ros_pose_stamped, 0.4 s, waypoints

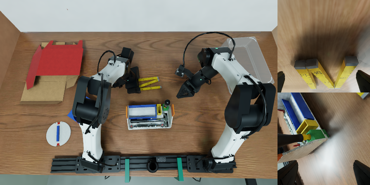R 312 -135 109, -29 58 -76, 67 -45 -59, 70. L 397 69 23, 2 -41 -91, 100 7 -2, 92. Camera 32 53 820, 37 2 -93, 0 -100 -2
right_pose: {position: {x: 0.3120, y: -0.1349, z: 0.1088}, orientation: {x: -0.852, y: -0.395, z: 0.009, w: 0.344}}
right_gripper: {position: 0.0702}
left_pose: {position: {x: 0.3974, y: 0.0690, z: 0.0230}, orientation: {x: 0.665, y: 0.717, z: -0.149, w: 0.149}}
left_gripper: {position: 0.0915}

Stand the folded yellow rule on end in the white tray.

right_pose: {position: {x: 0.3123, y: -0.1349, z: 0.1090}, orientation: {x: -0.852, y: -0.395, z: 0.009, w: 0.343}}
right_gripper: {position: 0.0697}
left_pose: {position: {x: 0.4044, y: 0.0644, z: 0.0137}, orientation: {x: 0.660, y: 0.716, z: -0.156, w: 0.166}}
left_gripper: {position: 0.0916}
